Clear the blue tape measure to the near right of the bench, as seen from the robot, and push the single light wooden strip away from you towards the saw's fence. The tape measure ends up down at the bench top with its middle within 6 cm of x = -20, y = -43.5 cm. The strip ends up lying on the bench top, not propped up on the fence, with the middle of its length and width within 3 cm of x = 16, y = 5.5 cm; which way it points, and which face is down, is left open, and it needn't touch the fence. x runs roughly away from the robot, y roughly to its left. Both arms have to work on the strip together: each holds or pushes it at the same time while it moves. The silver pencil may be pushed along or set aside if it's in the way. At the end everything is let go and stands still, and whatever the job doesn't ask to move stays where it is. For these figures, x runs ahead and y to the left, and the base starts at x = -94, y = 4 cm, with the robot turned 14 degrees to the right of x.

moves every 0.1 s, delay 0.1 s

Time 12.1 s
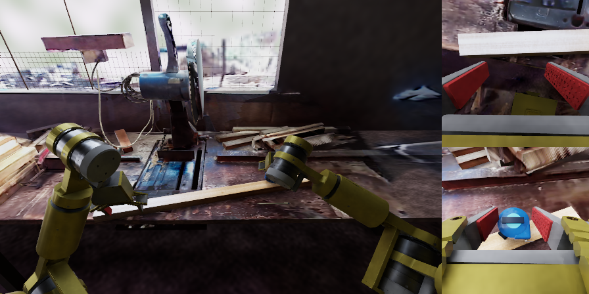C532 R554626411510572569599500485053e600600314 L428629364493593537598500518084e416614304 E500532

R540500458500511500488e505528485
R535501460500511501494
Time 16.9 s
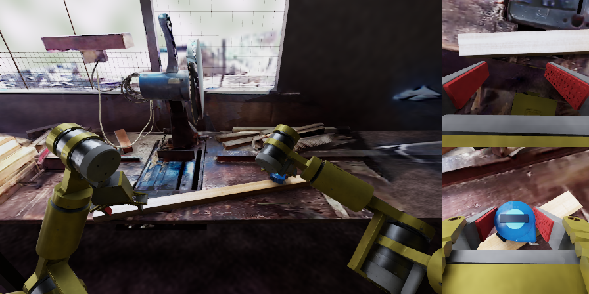C532 R558632414519580557595500469057e593591318 L428629364493593537598500518084e416614304 E500532

R500482493
R500490495
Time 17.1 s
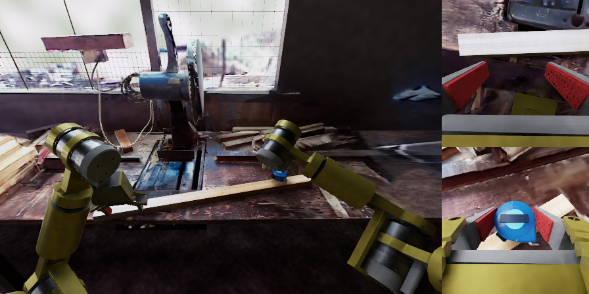C532 R558628413519580557595500469057e593590318 L428629364493593537598500518084e416614304 E500532

R500497499
Re502496502
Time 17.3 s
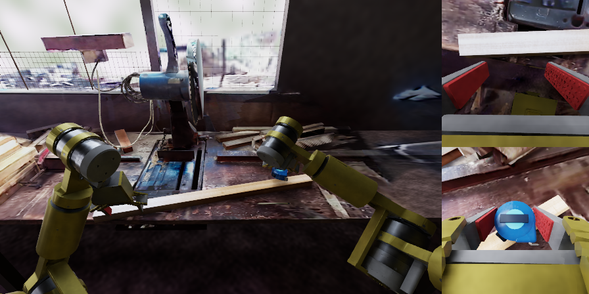C532 R558626412519580557595500469057e593589318 L428629364493593537598500518084e416614304 E500532

Re502496502
hold
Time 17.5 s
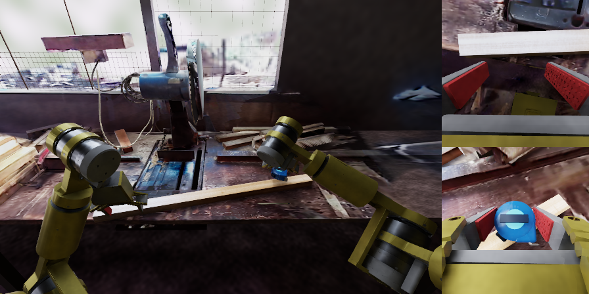C532 R557626411519580557595500469057e593589318 L428629364493593537598500518084e416614304 E500532

hold
hold
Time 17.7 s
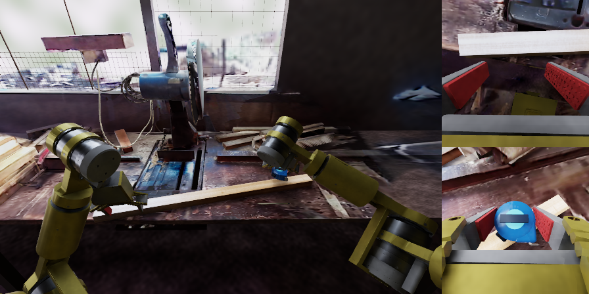C532 R558626412519580557595500469057e594589319 L428629364493593537598500518084e416614304 E500532

hold
R508500489500501500490
R517500478500503500490
R527501468500503500490
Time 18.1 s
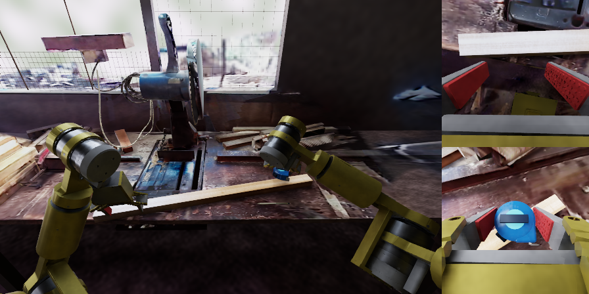C532 R559625409519580557595500468057e596590318 L428629364493593537598500518084e416614304 E500532

R532501461499503500490
R531503462
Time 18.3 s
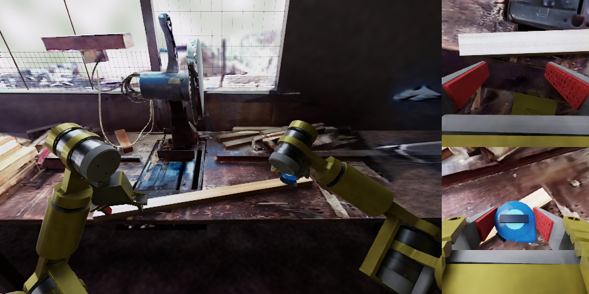C532 R566625401521580556594500466057e600595317 L428629364493593537598500518084e416614304 E500532

R528503465500502500490
R522513474500503500490e510526486
